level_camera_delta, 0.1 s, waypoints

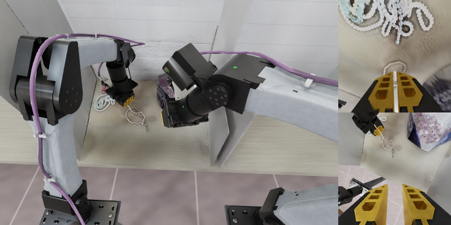R 18 395 285, -35 88 32, 92 26 31, 23. L -163 532 461, 0 100 0, 63 0 78, 3. Camera 583, 1 79 61, 100 -2 0

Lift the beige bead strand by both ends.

R466555518501496502499 L497493501501502500497
